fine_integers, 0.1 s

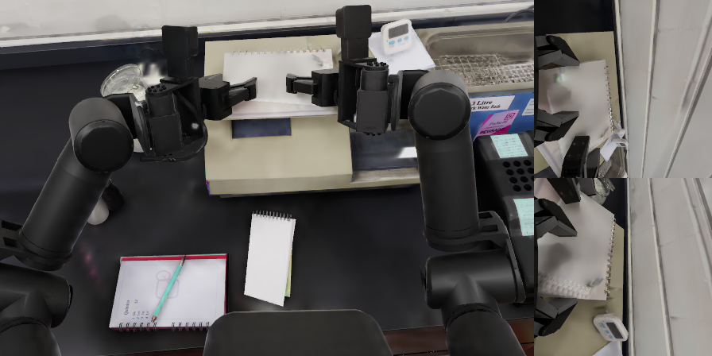R 626 -48 239, 75 37 -55, 32 -93 -20, 86. L 612 90 243, 78 -45 -43, -38 -89 24, 68. Camera 5 7 859, 54 3 -84, 2 -100 -3
62610,-4756,23942,-24977,-2788,-12706,8637,61221,9032,24257,23399,-2965,13738,6768

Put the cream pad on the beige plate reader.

65075,-1602,24501,-25167,-2905,-11812,8148,63792,9860,25108,23371,-2978,12843,6403
